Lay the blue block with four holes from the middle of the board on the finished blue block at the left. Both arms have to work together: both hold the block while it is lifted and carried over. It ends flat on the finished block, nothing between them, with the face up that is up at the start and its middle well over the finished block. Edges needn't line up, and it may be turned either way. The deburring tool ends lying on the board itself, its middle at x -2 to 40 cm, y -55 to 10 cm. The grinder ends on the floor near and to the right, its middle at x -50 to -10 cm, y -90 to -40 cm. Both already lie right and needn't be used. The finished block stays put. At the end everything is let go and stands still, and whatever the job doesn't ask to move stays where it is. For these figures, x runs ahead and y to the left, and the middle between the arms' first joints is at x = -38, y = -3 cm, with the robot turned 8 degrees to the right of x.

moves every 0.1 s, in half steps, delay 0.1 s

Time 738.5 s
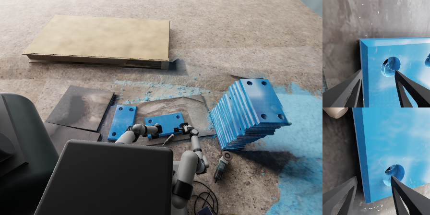C556 R552832409482593531483466593055e562754308 L484828397481593531481466592055e457717348

R493500500500498500500 L500496493
R487500501500494500500 L500492486
R490500500 L499498487
L490506497e514490498
L487510501e522492496
L498506506
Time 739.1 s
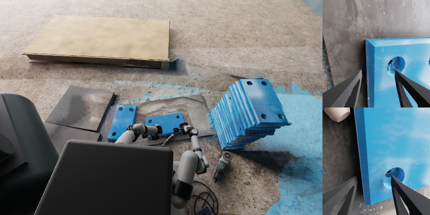C556 R551832409482594530482466592055e562754309 L484828394482594530482467592055e457716348

L514504505
L506512499
L498514499
L499516494e517506493
R500504500 L502514494e519504494
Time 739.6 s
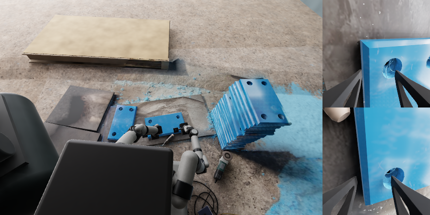C556 R551832409482593530481466592055e562754309 L484830397481593532481464592055e460717347

R500508500 L504510498
R500512500 L506512499
R499512502 L498514499
R498506503 L499514494
L502508494
